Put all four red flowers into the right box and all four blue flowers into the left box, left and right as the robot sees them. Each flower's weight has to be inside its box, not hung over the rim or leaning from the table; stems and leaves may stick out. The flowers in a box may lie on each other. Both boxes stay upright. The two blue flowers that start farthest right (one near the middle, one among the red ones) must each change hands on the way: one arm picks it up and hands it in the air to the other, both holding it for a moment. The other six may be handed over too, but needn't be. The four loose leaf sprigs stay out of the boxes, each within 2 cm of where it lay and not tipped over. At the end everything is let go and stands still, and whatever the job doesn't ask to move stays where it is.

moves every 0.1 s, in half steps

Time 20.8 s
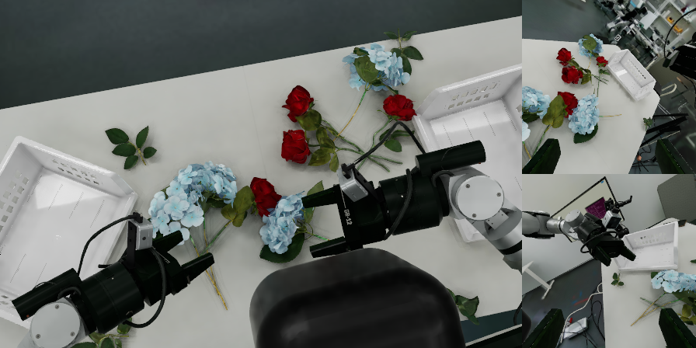C573 R521691287405523481493545589086e625686253 L475710281575536555564440452086e405663192

R518518511494508490500 L494514490488502505500
R537536524490516481500 L486526482478504513500
R561558536485526469500 L469542476467504523500
R577572545481532462500 L456552472460502529500
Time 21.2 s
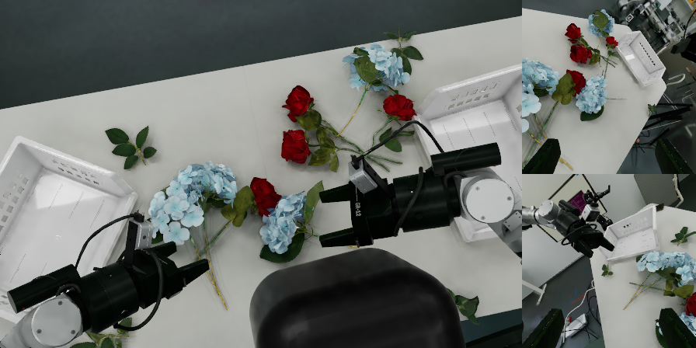C573 R530699293407536491512552584086e630680250 L471716277571554545570439463086e402653198

R589574546482536458500 L436552477458494535500
R595572547482538458500 L419548485461488538500
R605566541484538459500 L406536496469480540500
R611562541484540459500 L400530505475472541500
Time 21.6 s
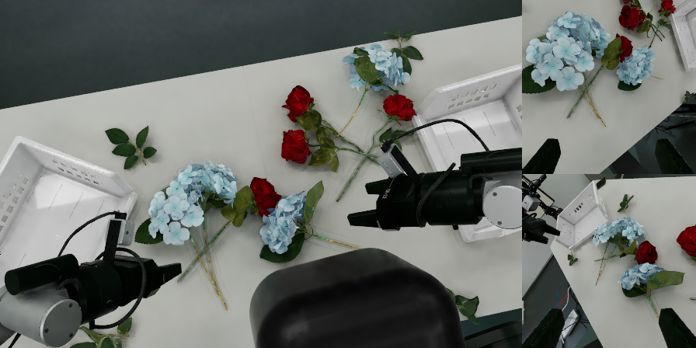C573 R550713302422562509550553568086e638667247 L453726274547581534588453489086e400639206

R618554539486540459500 L396516512481468541500
R622548540488540460500 L393506514486466540500
R628538539492542459500 L389492521492462537500
R631530538494542459500 L390482527499460537500
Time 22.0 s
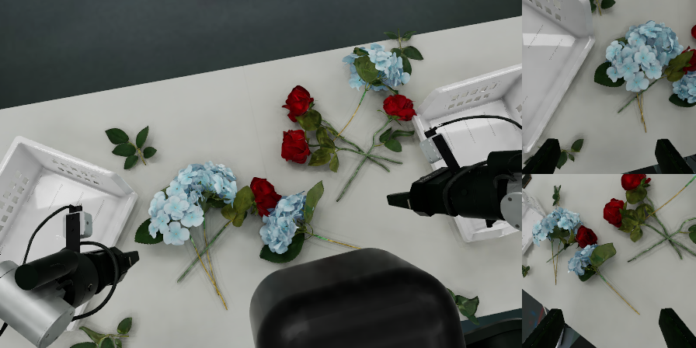C573 R575722311448582524581539543086e642655245 L431727277513593534596480518086e400634208

R631518538498542460500 L394472528505460536500
R632508540500542459500 L400466528508460533500
R623496544506540462500 L424472522506470524500
R616486548509538463500 L444478519506478518500
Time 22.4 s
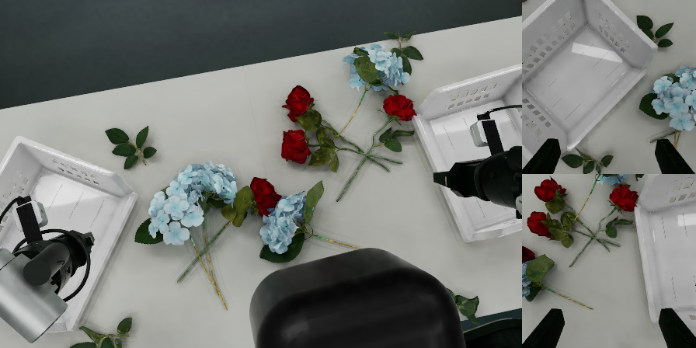C573 R602723320482591536598513515086e643647245 L412722282484592537591498542086e400632208

R589482541509530471500 L470488511504488509500
R561482534509520480500 L492494506
R530490518505510489500
R509496506
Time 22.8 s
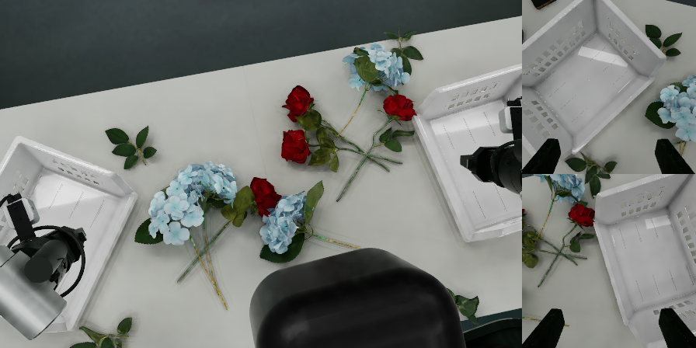C573 R612721325499591542600500503086e643646246 L410721283481591538589500545086e400633208

hold
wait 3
R477516509503482497493 L523516500504500501493
R454532517504466493493 L544530499507500504493
R427550527505446489483 L579552491509502504485
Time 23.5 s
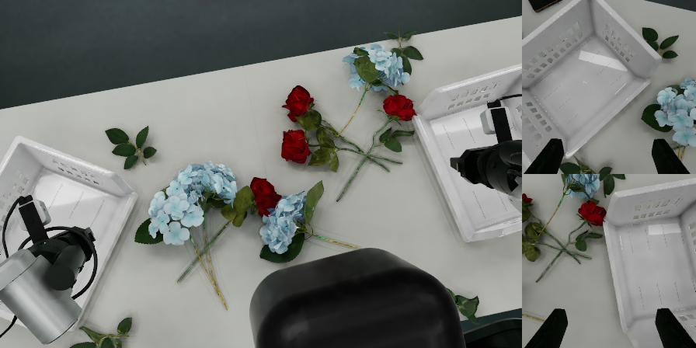C573 R606726328495590543598496521077e642648251 L415724284477588542589501546077e400641209

R410560537506432485487 L595564491513502505488
R401566541506428483481 L612572490514502503482
R393566545508428485486 L612572490515500504487
R390568542507428487480 L614574490515502504481
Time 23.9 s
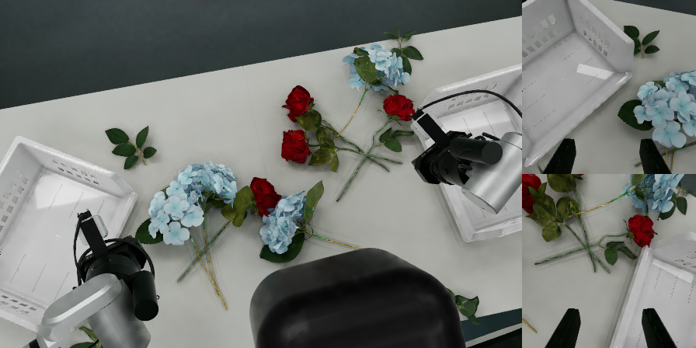C573 R587740335484590541572482567052e634660263 L435737283472580553589501545054e406668211

R392568542508428485486 L613574488514502503487
R394566541508430485481 L611576487513500505481
R397564540505432487487 L610574489513500505487
R418550531504448491488 L606572488511500505482
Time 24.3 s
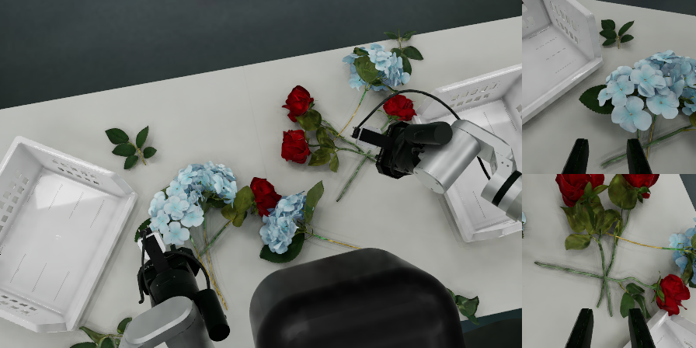C573 R568753343475590535528472592029e622673274 L456751283468572562589500546030e423692211

R436536523503464495494 L600568488511500505488
R468518512503482497500 L577554489509502504488
R486504505 L558540490507502504494
L528520495
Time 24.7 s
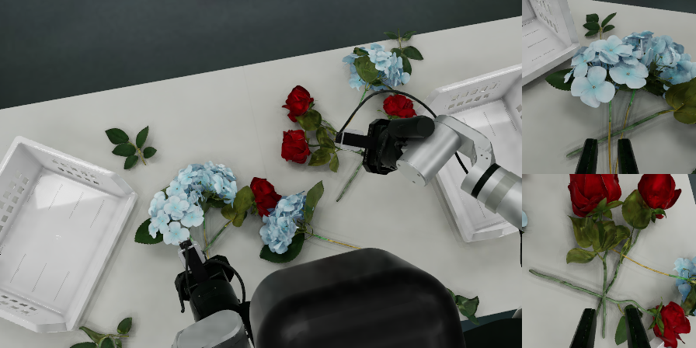C573 R562757345474590534516470594025e616676278 L470760282466567567589500545016e436702211

L512510495
hold
hold
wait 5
R492524506498502500500 L492518515
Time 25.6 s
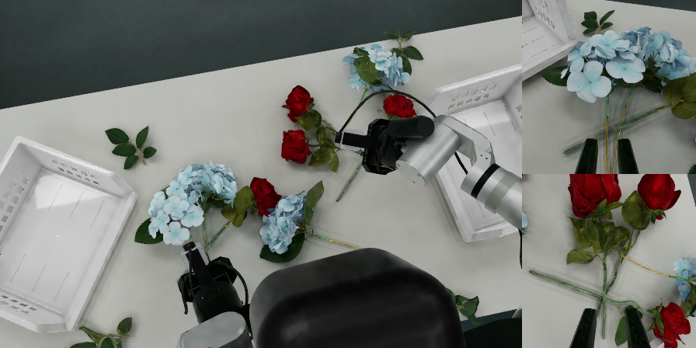C573 R562757345473590534517470594025e615677278 L471762282467567567589500545016e438702211

R486546513498506500500 L485538527
R479566517500508502500 L475552541500502502500
R478574521500508502500 L474560547
R481566516 L476546539
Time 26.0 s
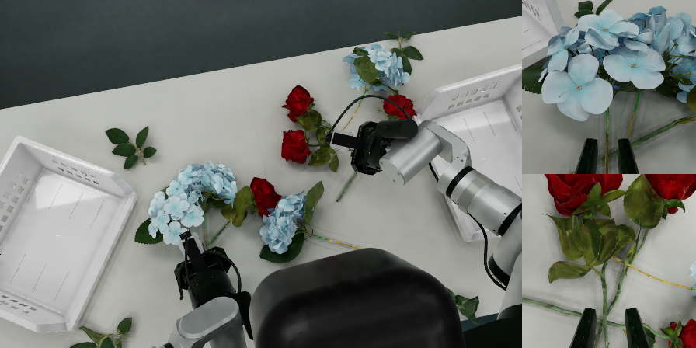C573 R559770349475590534521470593025e605684279 L467773289467567567590500544016e439703215

R482552514500504500500 L484532531
R488542514500502500492 L489522526
R489540512500500500492 L490518524
R494522507500502500479 L490516522
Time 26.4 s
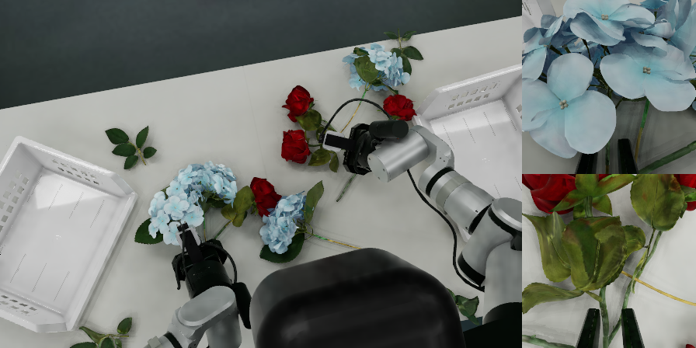C573 R556779351475590535522470593012e596688281 L464778293467567567590501544016e441703218

R496506501498502500482 L490516522
R501498502500500500494 L492508515500500498484
R502500500500500500494 L497502505500500498484
R502500500500500500494 L498498501500500500495
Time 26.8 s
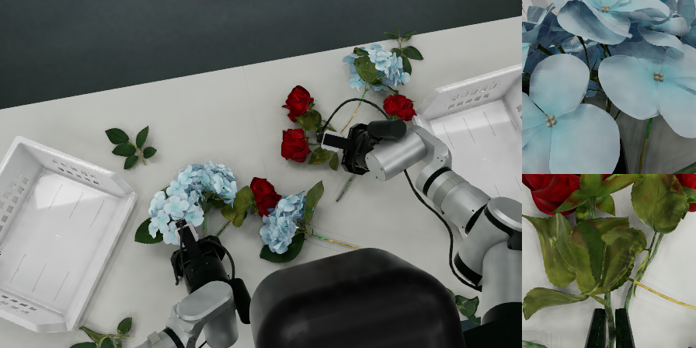C573 R556779352475590535523470593006e595688281 L464780295468567567590500543004e442703219

hold
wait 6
R502478499 L500476502
R502454499 L500454502
R501432502 L501434502
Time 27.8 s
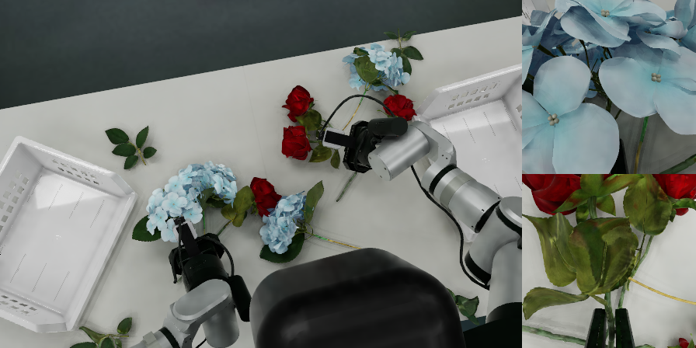C573 R556773351475591535523471593006e600685281 L463773296467567567590501543004e439702219

R500422502 L502424499
R500408502 L502410500
R502400500 L500402500
R501416502 L502418500
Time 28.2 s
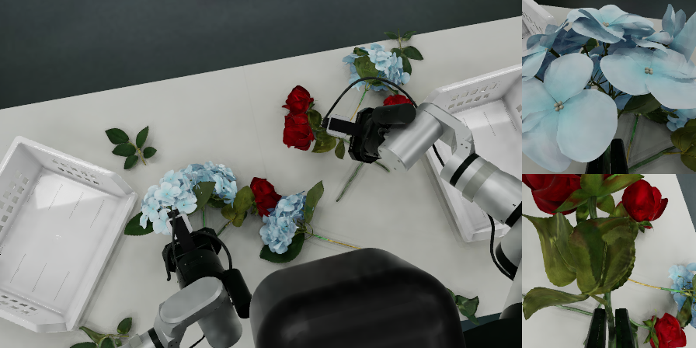C573 R556755352475591535523471593006e608679282 L463755296467567567590501543004e433699218

R501438502 L502440500
R498468500 L502470500
R498488501 L501490502
hold
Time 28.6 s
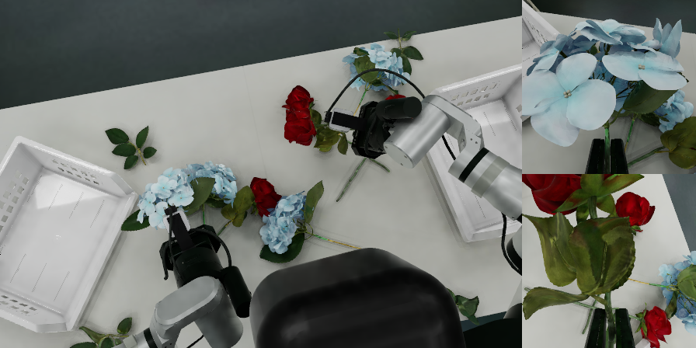C573 R556749352475590535523470593006e612675282 L463749296468567567590500543004e431697218

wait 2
R522486493498516500494 L480480499483504496497
R544474489496534499494 L460460496465508491497
R577462483497552497494 L425426503452510486497
R593456474494564499494 L409412501439514482497
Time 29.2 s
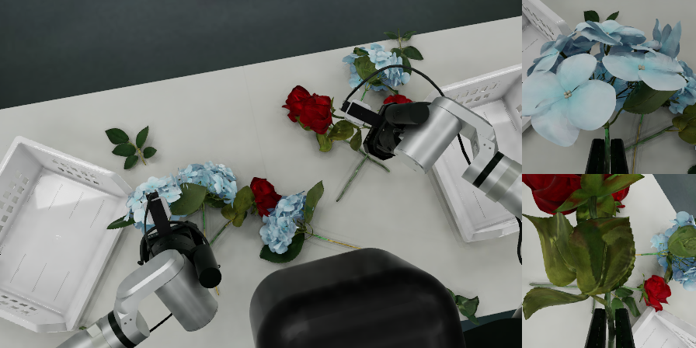C573 R567743349486592538550473582006e617673279 L455743293478586546593505536004e421688222

R604462471494570499494 L381412505443518481497e412382529
R606470472495572497494 L361420502448522478497e420378513
R607486470495572497494 L340446502470520482497e430392474
R606492472494572499494 L338474504489518485497e448416452
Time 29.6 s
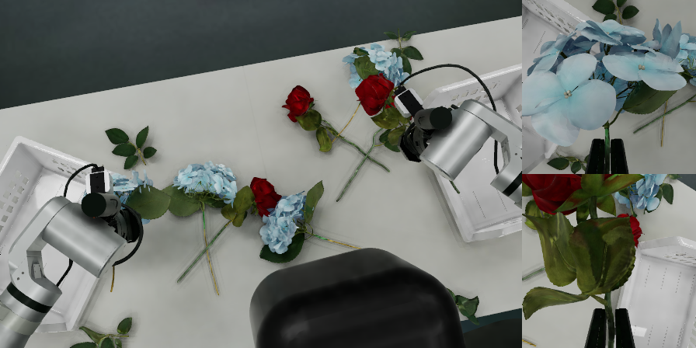C573 R589738343508593535585476546006e625669274 L430732293495597522598501518004e408669221

R607502470492572498494 L348520496517516496497
R607506470492572498494 L363550494539516502497
R605518469492574498494 L386582485546512506497
R607524470492574498494 L405600490550508507497
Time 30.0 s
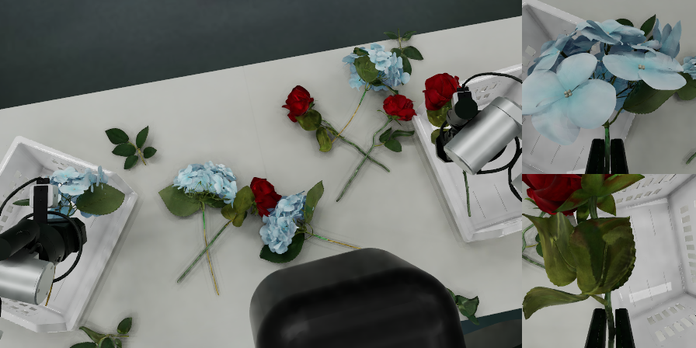C573 R611740337524595522597476497006e627669270 L404742295499586551600499504004e405666206

R595548475494568499494 L446618494530504504497
R587570481494560499494 L471620501512500501497
R555592495496536501494 L496604515
R526602513498516501494 L498592516
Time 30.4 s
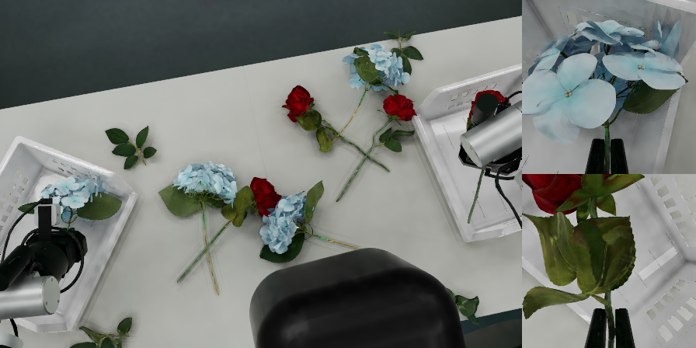C573 R626755335531595509590474465006e623675271 L399764296499580560600500502004e411678206

R505594514 L501570513
R499582512 L501556504
R498562510 L500530500498498500519
R495550503 L502512499498498500519
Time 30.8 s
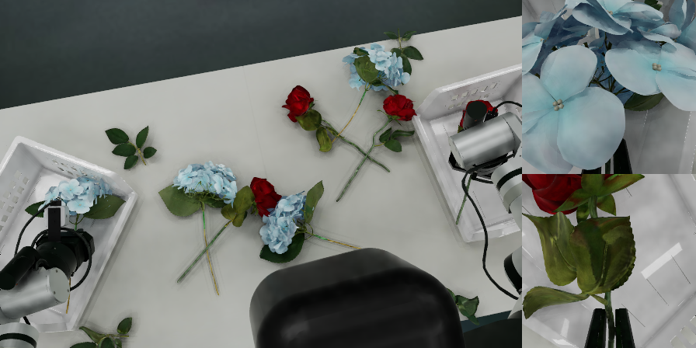C573 R627771337530595508590475464006e613682275 L399773297498581559600500503014e415684212

R497526503500500500516 L502502500500500500513
R498510501500500500516
R497500503502500500512
hold
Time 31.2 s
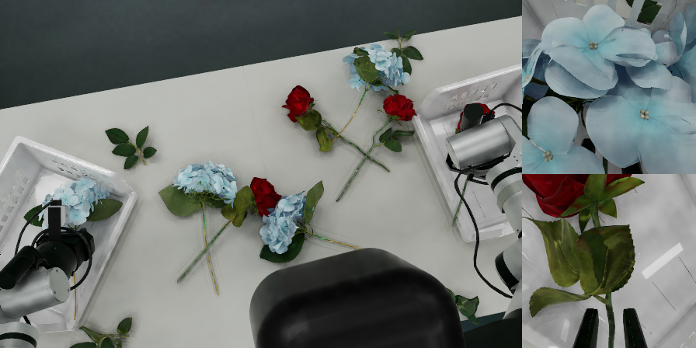C573 R627773337530595508590475463021e611683276 L399773298498581559600500503021e415684212

hold
hold
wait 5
R494470499 L500480484
R488442497 L502458469
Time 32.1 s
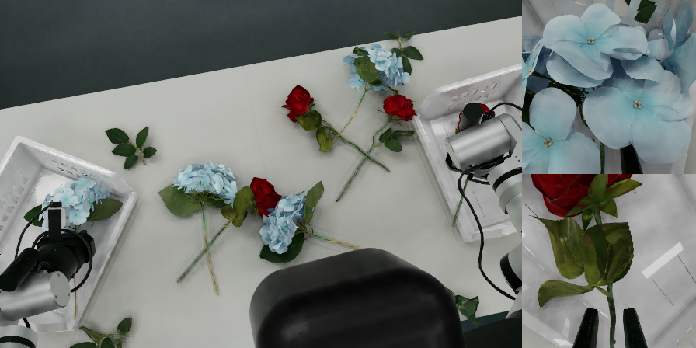C573 R626769337530595508589475463021e614681274 L399771295498581559600499503021e414682209

R479408493501492504500 L497426456
R469390484502486509500 L499408448
R444426467508466527500 L518398461496488501500
R422474451512446542500 L541398477492472500500
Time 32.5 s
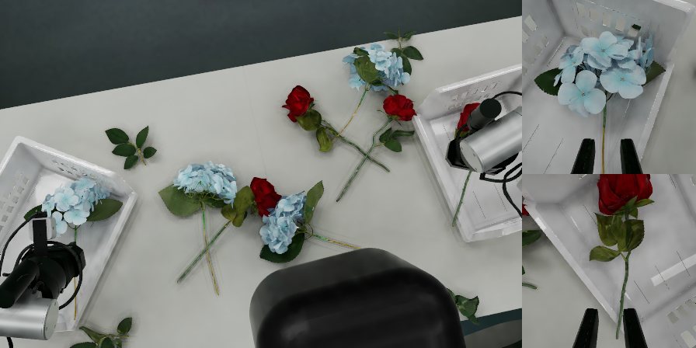C573 R615753333513598517598491480021e627673266 L402753287494583556599499511021e409673197

R417508431512440542500 L567406503492458498500
R416516433515440539500 L583422513492450498500
R411522430518438536500 L576444519495460497500
R406520431521438530500 L557456521497470497500
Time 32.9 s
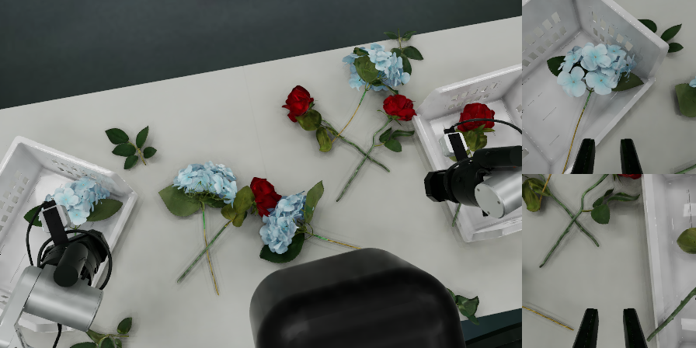C573 R595755321475593527594517528021e635671251 L415740287479587545591500542021e412679197

R402522425522438526500 L528478511498486500500
R395524426525436523500 L514490510
R396524424527434517500
R393522425526434513500
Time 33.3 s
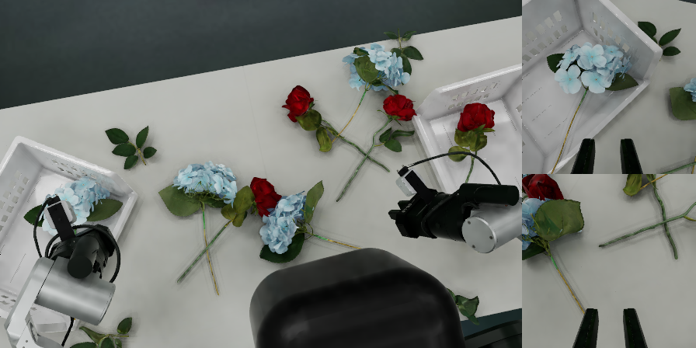C573 R574759307449582526566518573021e635675244 L418738288478587544589500545021e414681200

R397522428524436502500 L500496502
R399518435524436494500
R415510451520448493500
R437508465516462494500
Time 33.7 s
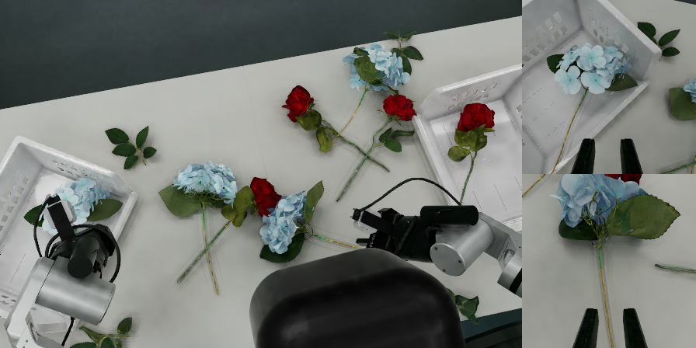C573 R557763295444581517532502595021e631680244 L418738289478587545589500545021e413681200

R466504481509480498500
R485500492
hold
hold
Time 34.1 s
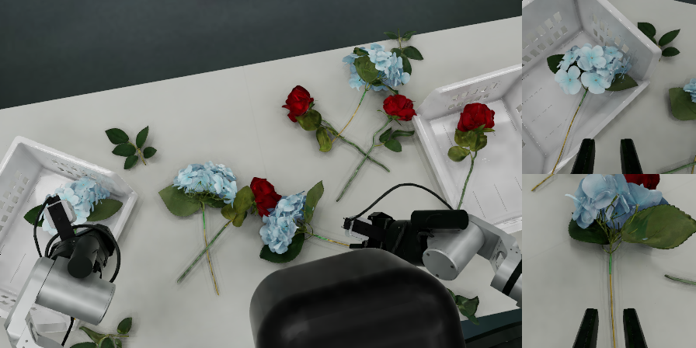C573 R554763293443581516527500596021e630682245 L418738289478587545589500545021e413681200

hold
R484520504
R473542508
R459560508500496500500
R454570511
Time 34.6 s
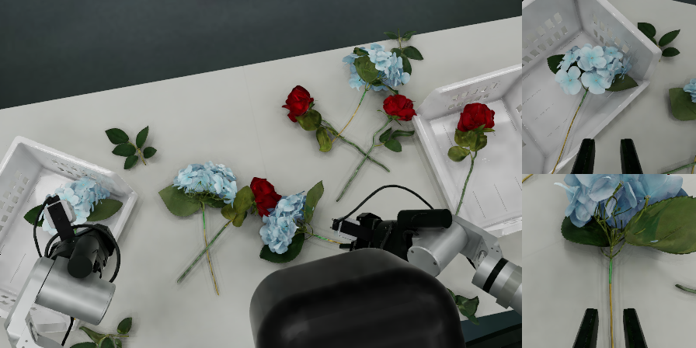C573 R549772295443581515525500597021e624689246 L418738289478587545589500545021e413681200

R458560510
R467548508500498500500
R473540508500498500496
R476536506
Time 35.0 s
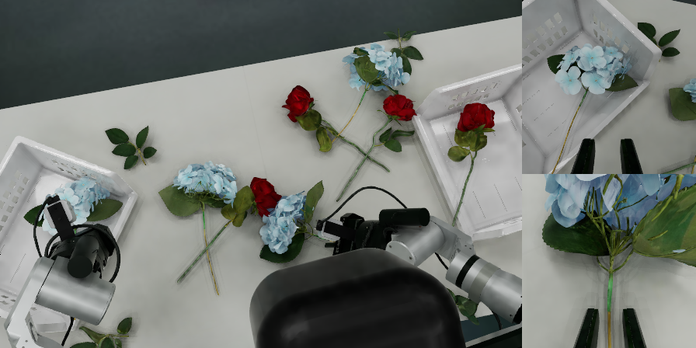C573 R543782296443581514524500597019e616695249 L418738289478587545589500545021e413681200

R485520502498500501480e485506519
R494506500498500501482e498496516
R501502502500500498494
hold
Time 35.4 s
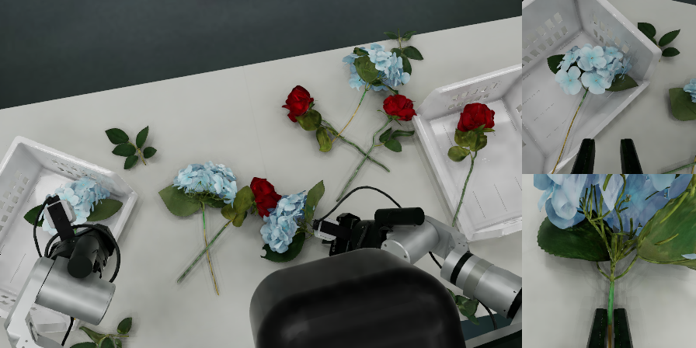C573 R542784297443581514524500597004e614696251 L418738289478587545589500545021e413681200

hold
hold
hold
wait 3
R500476498
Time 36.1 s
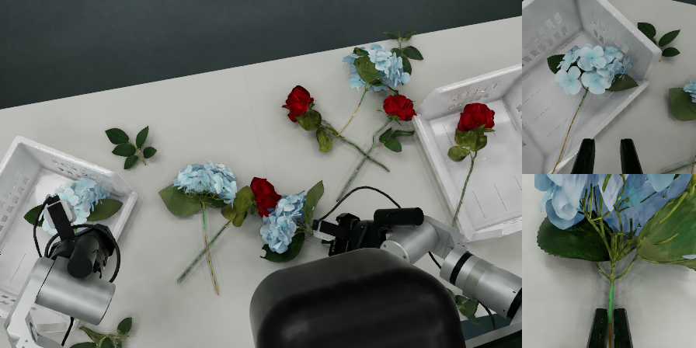C573 R541783296443581514524500597004e615695251 L418738289478587545589500545021e413681200

R500454498
R503434503
R503422503
R503408503
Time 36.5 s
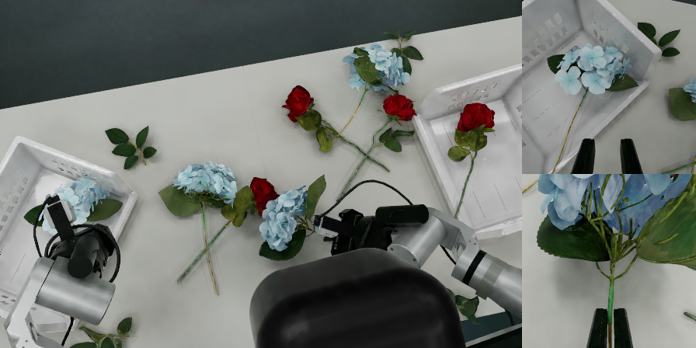C573 R541769296443581513524501597004e620691250 L418738289478587545589500545021e413681200

R503400503
R503418503
R503440503
R504470501
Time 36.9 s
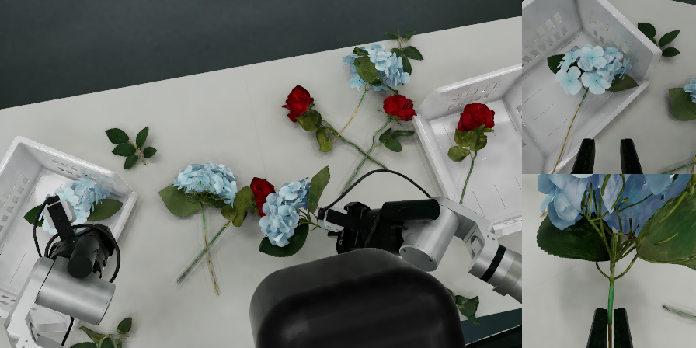C573 R541754297443581514524500597004e625686251 L418738289478587545589500545021e413681200

R504490501
hold
hold
hold
R480488505489508510497 L527496499505502489500
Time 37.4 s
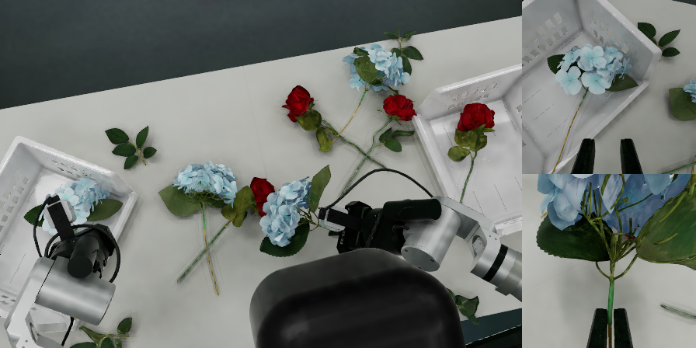C573 R541753296442581513525502597004e625686251 L419738289479587545590498544021e414681199

R458476510476516521497 L554490497510504478500
R430460523465526532497 L588486494517506465500
R414450528457532539497 L610482491522508456500
R403444531454534542497 L621480488521510452500
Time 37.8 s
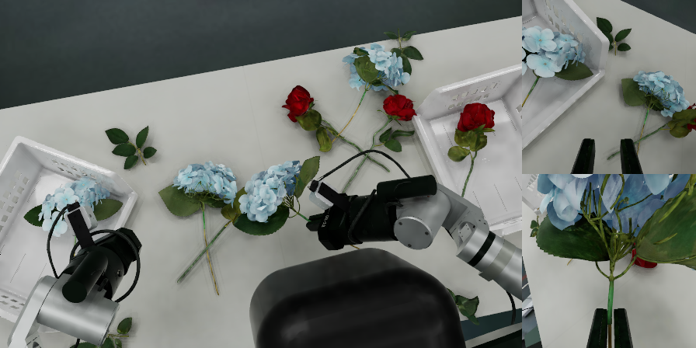C573 R526745299426567505539536585004e619690254 L438734288505582557587469538021e416683192

R401444530452534541497 L623478488521510452500
R400444528450536543497 L625476489523508450500
R402444528452536543497 L623478486523508450500
R404444527454534544497 L626480485521510450500
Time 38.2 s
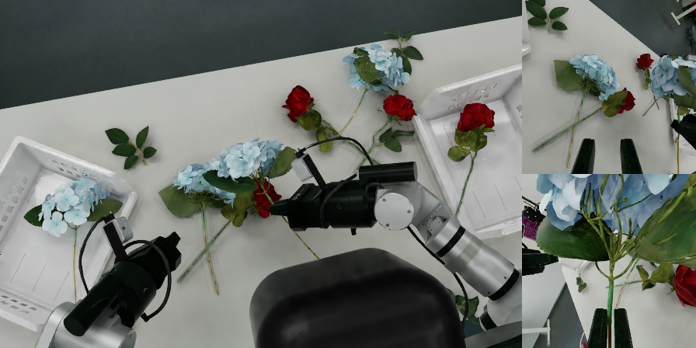C573 R507734305410544506540575553004e607698256 L464728287536563568572434523021e423687183

R409446526454532542497 L625480487521510452500
R427458520463526532497 L619480487520510454500e538524479
R444468517474520522497 L615482486518508453500
R471482509489510512497 L587488489514506462500
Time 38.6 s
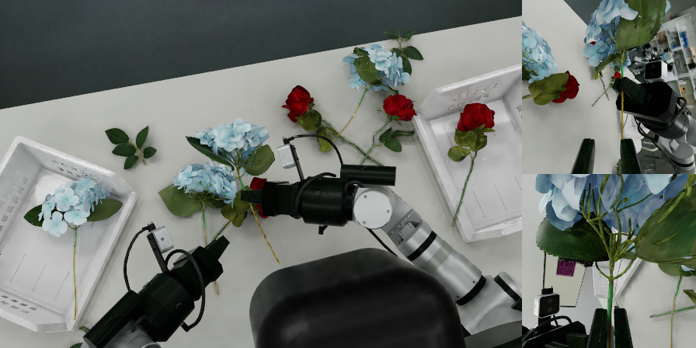C573 R494726308405527513530591527004e598703254 L487723285558536573547412507021e429690180

R489494501 L566494492511506474500
L532500496505502489500
L511504497
hold
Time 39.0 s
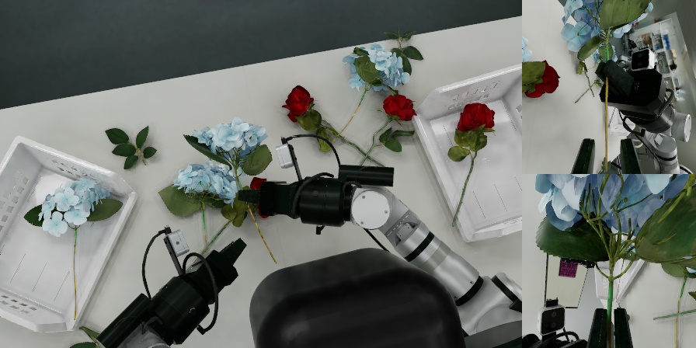C573 R493726308404526513529592527004e597704254 L494722284561529573539408503021e429691182

hold
hold
L517512521
L533522541
L541522550
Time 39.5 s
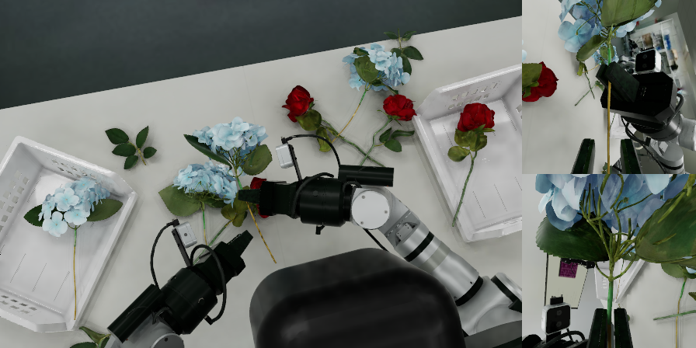C573 R493726308404526514529592527004e597704254 L497725289561529574540408504021e434696185

L541520548
L537516542
L534514538
L519508521500500500478
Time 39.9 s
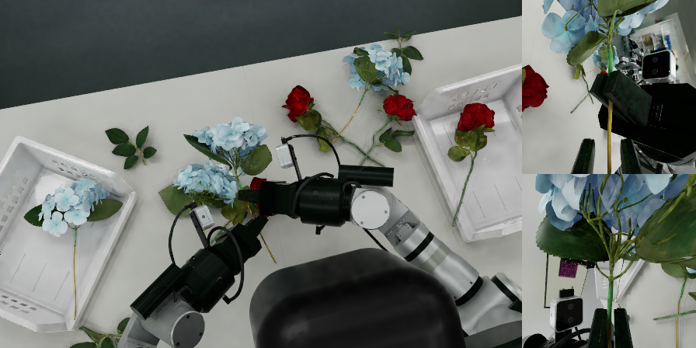C573 R493726308404526514529592527004e597704254 L504728297561529574540408504015e441702192

L509502506500500500478
L500502500500500500491
L500500500
hold
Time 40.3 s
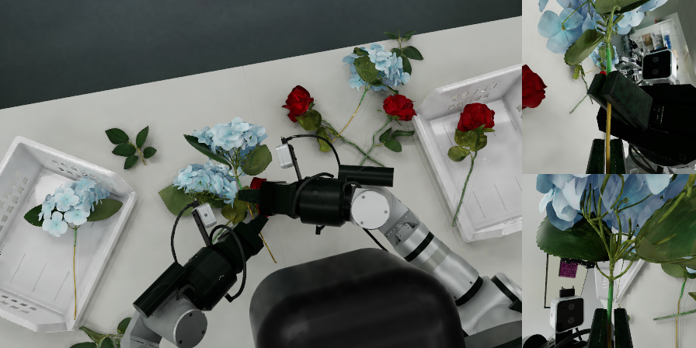C573 R493726308404526514529592527004e597704254 L504728298561529574539408504003e442703193

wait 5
R500500500500500500521
R500500500500500500521
R500500500500500500514
hold
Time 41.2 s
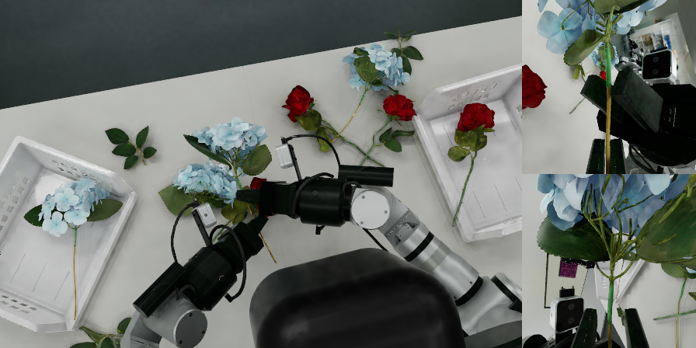C573 R493726308404526514529592527023e597704254 L504728298561529574540408504003e442703193

hold
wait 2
R528492497
R555484494
R595492502500506494500 L483492479
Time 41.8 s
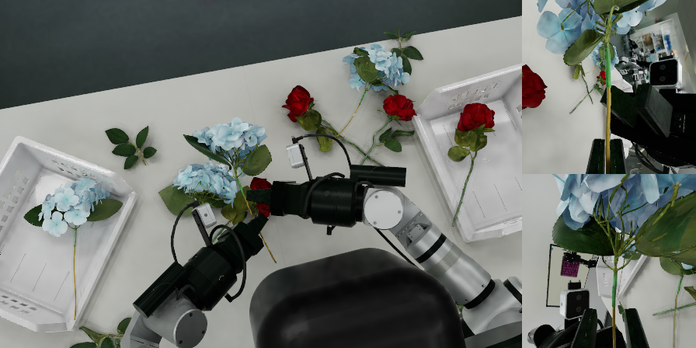C573 R500723308404526514529592527023e602702252 L504728297561529574539408504003e441702192

R615498509499512489500 L463486458
R613530541495528478500 L421496453495498513498
R597558566493542469500 L393506458489496526498
R585566578494546466500 L374514470487496534498
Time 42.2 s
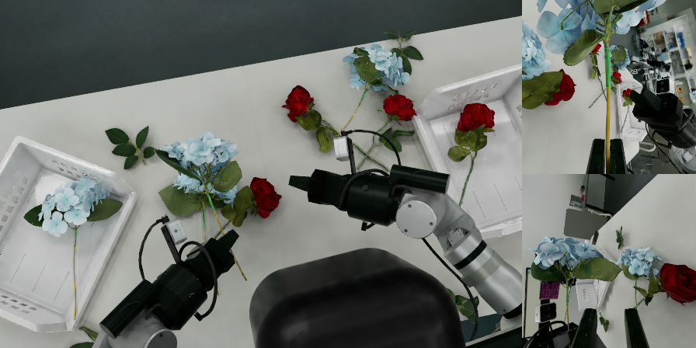C573 R521731318416542534549586514023e612698247 L487728289556540573550414509003e432694184

R581568581495546464500 L370520475484496537498
R580566582496546466500 L369522479484494539498e458454479
R578566582496548468500 L369522479486494538498e463454482
R576566583494550467500 L369522479484494537498
